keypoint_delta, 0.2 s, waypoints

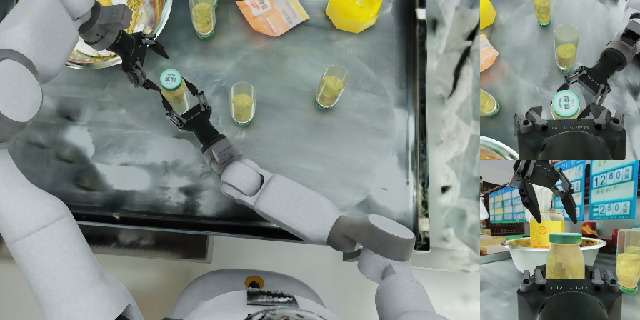R -166 1156 488, -57 1 82, 82 1 57, 61. L -175 1077 487, 49 87 -9, -16 -1 -99, 81. Camera 1263, 0 97 25, 100 0 0

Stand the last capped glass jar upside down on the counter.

R500500501534500522466499475 L490486499506501501497501511
